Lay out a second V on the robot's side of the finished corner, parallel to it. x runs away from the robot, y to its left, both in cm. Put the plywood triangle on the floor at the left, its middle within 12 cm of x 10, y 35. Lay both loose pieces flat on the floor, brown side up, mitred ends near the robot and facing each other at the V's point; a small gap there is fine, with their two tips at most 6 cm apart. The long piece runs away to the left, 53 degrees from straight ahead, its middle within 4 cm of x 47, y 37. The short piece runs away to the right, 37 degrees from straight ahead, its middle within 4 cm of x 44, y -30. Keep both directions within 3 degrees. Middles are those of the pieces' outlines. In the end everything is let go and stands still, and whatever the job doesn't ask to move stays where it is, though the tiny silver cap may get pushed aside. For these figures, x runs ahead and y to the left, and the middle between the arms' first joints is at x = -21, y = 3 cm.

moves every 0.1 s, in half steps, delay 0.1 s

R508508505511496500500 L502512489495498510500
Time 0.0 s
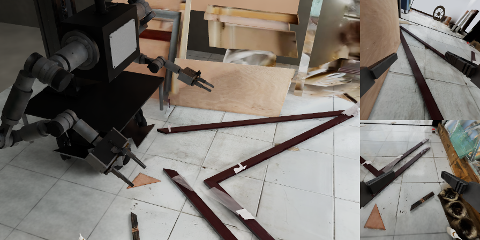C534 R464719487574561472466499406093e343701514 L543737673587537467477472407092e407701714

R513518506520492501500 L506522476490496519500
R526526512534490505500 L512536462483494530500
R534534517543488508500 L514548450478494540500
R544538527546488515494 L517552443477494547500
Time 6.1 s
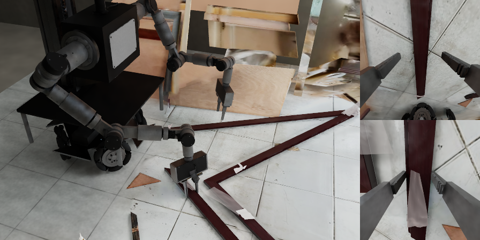C534 R513788530509599486416500446047e439701525 L554770660490600498519500402079e501702693

R494506496
R494506496
R495506498
R495506498
R495506498
R494508496
R494506496
R496504499
R496504499
R497504497
R497504497
R496504499
R497504499
R497504497
R497504497
R497504499
R497504499
R495504498
R500500489
R506496481
R511498472500498500490
R516502467
R518504462500498500490
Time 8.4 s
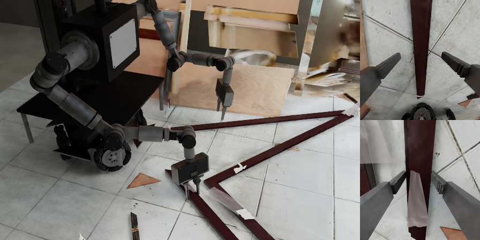C534 R515788525508599486416499445047e440700523 L554770660490600498519500402079e501702693

R519502459
R514504467500498500490
R511506477
R506508483
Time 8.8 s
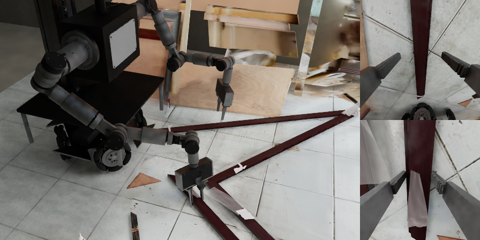C534 R519788519509599486417500444047e443697521 L554770660490600498519500402079e501702693

R505508485
R501506491500498500523
R499504496500498500523
R496504499501500502517
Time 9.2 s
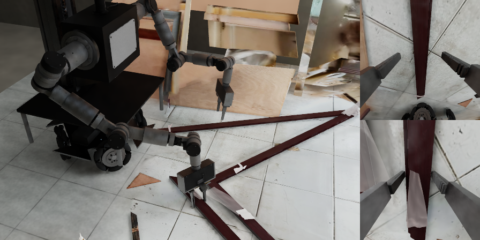C534 R520788517510599486418500443067e445696520 L554770660490600498519500402079e501702693

R496504499
R497504497
R497504497
R497504499
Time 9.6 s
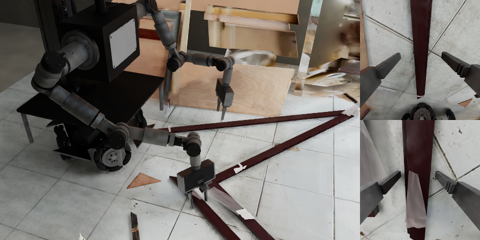C534 R520788517509599486418500443069e445696520 L554770660490600498519500402079e501702693

R497504499
R495504498
R496504499
R497504499
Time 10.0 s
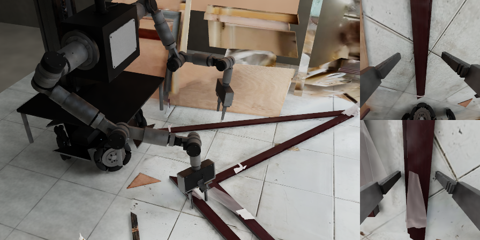C534 R520788517509599486418500443069e445696520 L554770660490600498519500402079e501702693

R497502497
R497502497
R497504499
R497504499
R495504498
R495504498
R497504499
R497504499
R497504499
R495504498
R495504498
R497504499
R497504499
R497504499
R495504498
R497504497
R498478501 L499524498
R498454501 L496546495
